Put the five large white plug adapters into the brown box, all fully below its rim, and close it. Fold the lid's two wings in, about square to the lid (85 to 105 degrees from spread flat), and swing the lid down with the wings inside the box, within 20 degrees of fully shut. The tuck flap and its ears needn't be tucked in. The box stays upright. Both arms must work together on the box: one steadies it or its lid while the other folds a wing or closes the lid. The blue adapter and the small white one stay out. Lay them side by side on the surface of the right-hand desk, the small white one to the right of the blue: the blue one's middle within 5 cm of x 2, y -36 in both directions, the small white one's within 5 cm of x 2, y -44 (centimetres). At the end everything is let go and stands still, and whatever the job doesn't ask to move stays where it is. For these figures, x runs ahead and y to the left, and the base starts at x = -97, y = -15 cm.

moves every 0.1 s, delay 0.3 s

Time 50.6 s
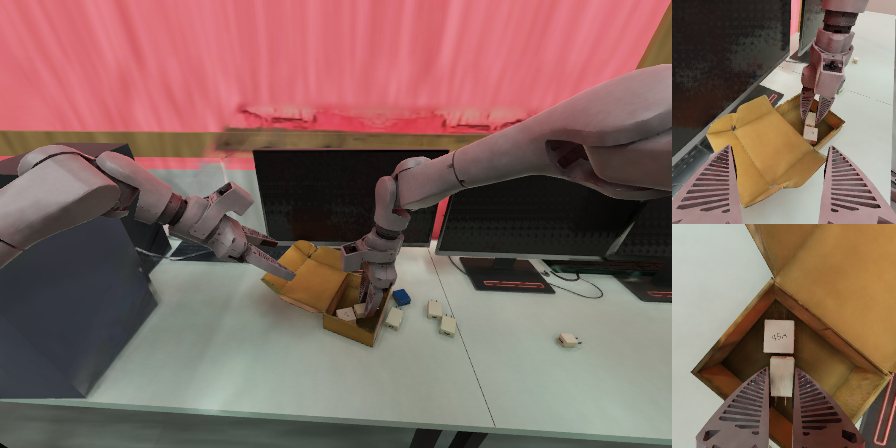C533 R522646372485599498476498597031e581524316 L473602372564571531545499411119e384546271 E500533

R502501498
R502501498
R502501499
R502494499500499500500
R501488500500498500500
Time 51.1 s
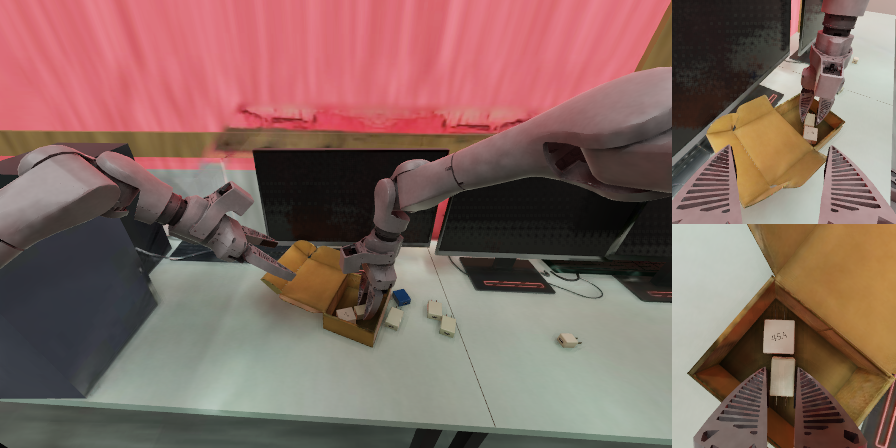C533 R522647372486599498475498597036e581524317 L473602372564571531545499411119e384546271 E500533

R500484501500497500500
R500483501500496500500
R500483500500496500500
R500483500500496500500
R500484501500496500500
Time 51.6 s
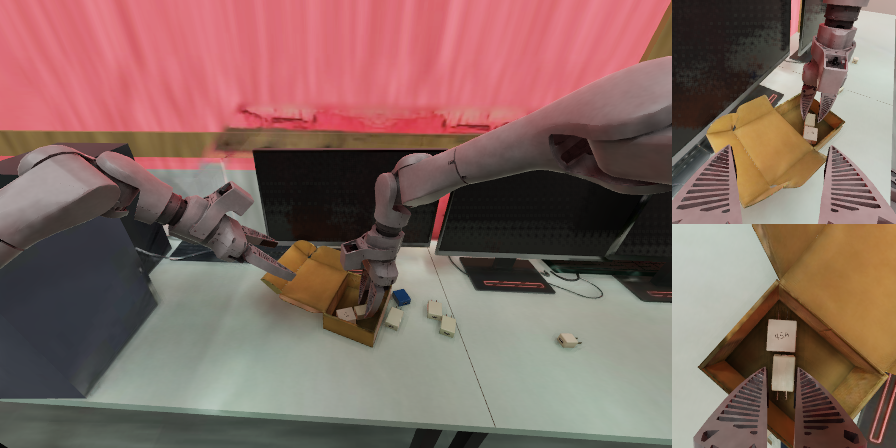C533 R523642372486599497471499596036e582521316 L473602372564571531545499411119e384546271 E500533

R500484501500497500500
R500483501500490501506
R500483501500482501506
R500483501500480500507
R500484500500480500505
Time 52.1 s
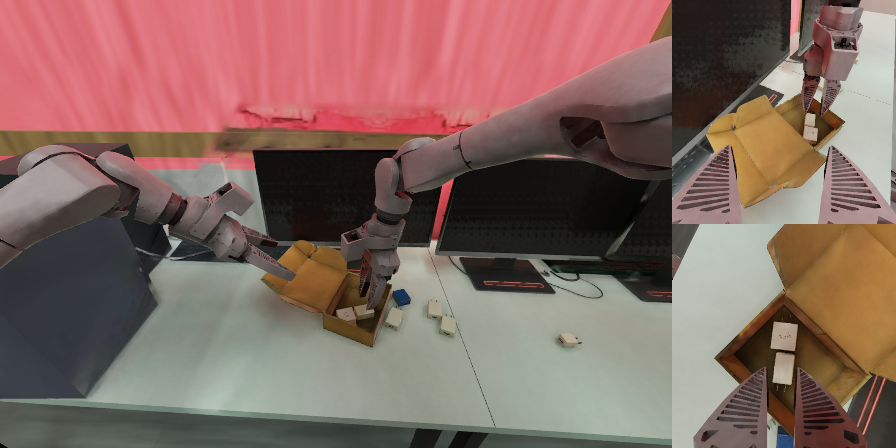C533 R523635372486599496462499593039e582518316 L472602372564571531545499411119e384546271 E500533

R499490500500488500500
R498490500500488500505
R498486500500483500505
R497490499500488501500
R497497499500495501500e496493500
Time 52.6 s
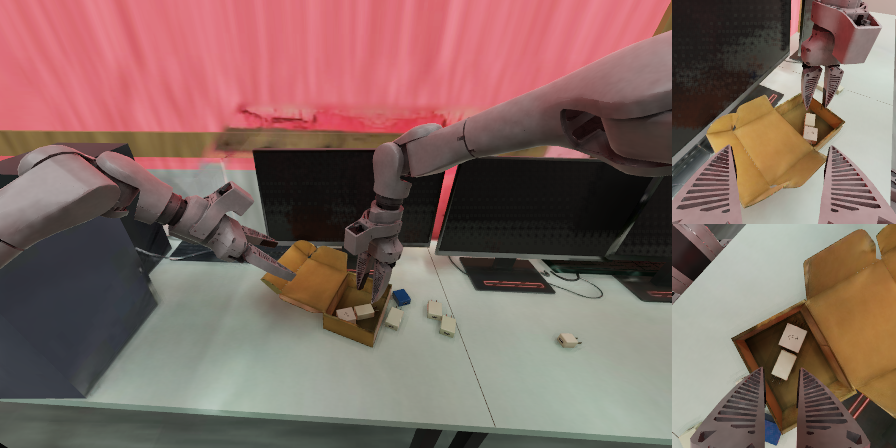C533 R524629373489599492437499578046e581517316 L472602372564571531545499411119e384546271 E500533

R498499499e496493500
R497496501
R497497501
R498499500
R498499500
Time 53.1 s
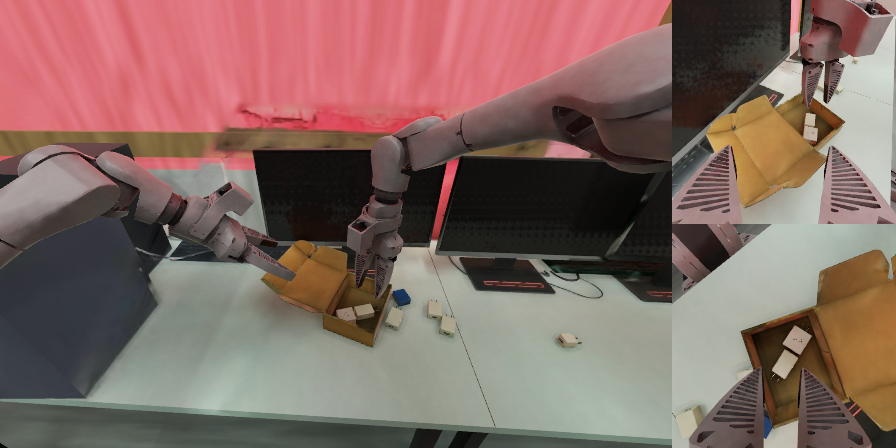C533 R523627373489599491429499570048e579516316 L472602372564571531545499411119e384546271 E500533

R498499499
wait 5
R507501503501499500500e504499499
R526504509503495500500e515501497
R553509513505490499500e529503493
R571514507504487500500e539505489
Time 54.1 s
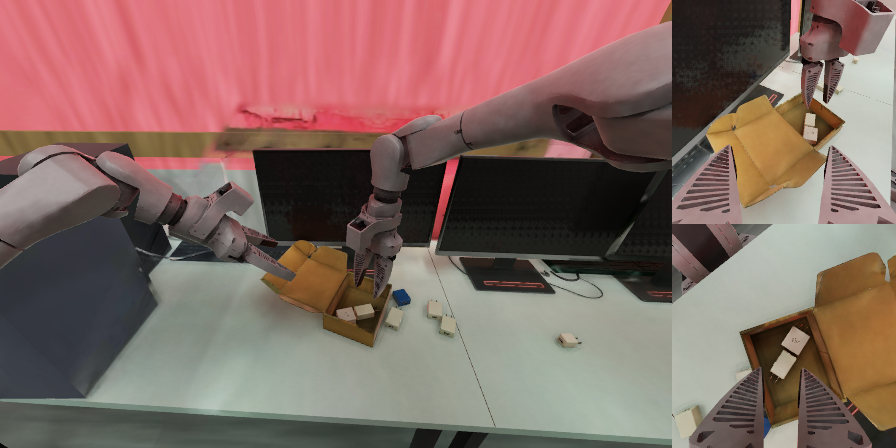C533 R522626373488599491428498570048e582516315 L472602372564571531545499411119e384546271 E500533

R582518494501486500500e544507485
R586520480498485499500e544508482
R579520469496487499500e540509480
R564517465495490500500e533508482
R541512472496494500500e521505487
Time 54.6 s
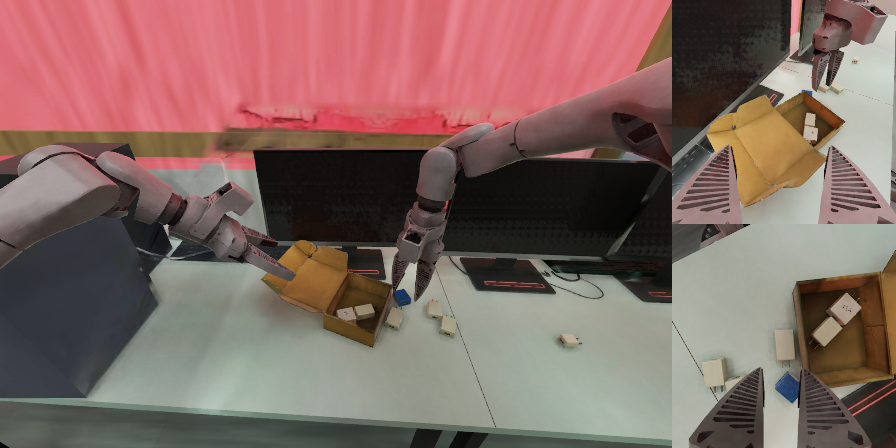C533 R556633373492599493413496550048e596517310 L472602372564571531545499411119e384546271 E500533

R518506486498498500500e509503494
R506502496
R504501500
R503501500
R503501500
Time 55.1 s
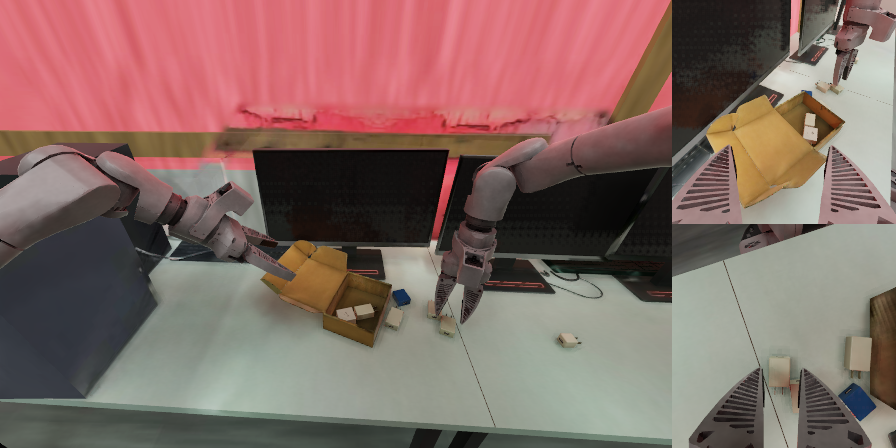C533 R573638362493599488409498541048e606520305 L473602372564571531545499411119e384546271 E500533

R503501500
R502501499
hold
hold
hold
